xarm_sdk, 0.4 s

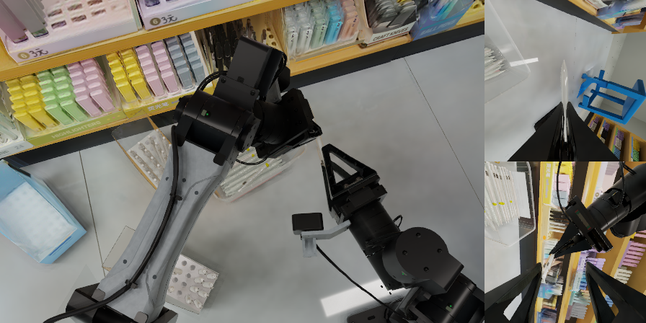R 278 -183 249, 98 15 -11, 8 17 98, 65. L 339 -183 228, -8 -75 -66, 0 -66 75, 8. Camera 150 -3 792, 30 -10 -95, -30 -95 0
right.set_servo_cartesian([278.0, -182.6, 249.3, 96.3, 8.7, 99.8])
right.set_gripper_position(562)
left.set_servo_cartesian([339.5, -183.0, 227.5, 131.5, 3.0, -3.1])
left.set_gripper_position(65)

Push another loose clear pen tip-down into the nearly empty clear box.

right.set_servo_cartesian([278.0, -182.4, 249.5, 96.3, 8.7, 99.8])
right.set_gripper_position(563)
left.set_servo_cartesian([333.9, -181.9, 255.6, 129.1, 0.8, -3.7])
left.set_gripper_position(0)
